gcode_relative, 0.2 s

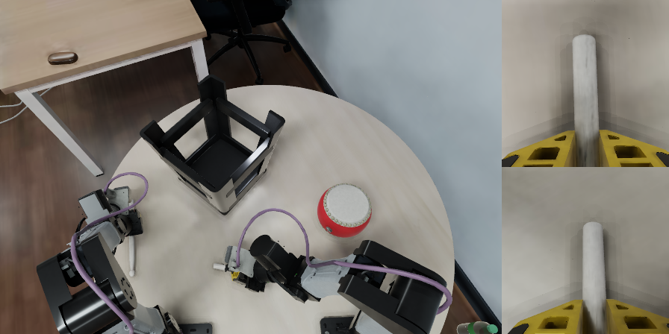R 159 71 13, 18 72 -67, 97 -24 0, 13. L 313 372 13, 51 7 -86, 15 -99 0, 13. Camera -34 17 889, 50 0 -87, -4 -100 -2

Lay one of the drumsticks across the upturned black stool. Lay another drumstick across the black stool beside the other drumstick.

T1 G91 G1 X0.5 Y7.3 Z26.3 A-0.6 B-1.1 C-0.6 S0.0
T2 G91 G1 X1.0 Y-2.3 Z15.8 A-0.4 B0.2 C1.0 S0.0
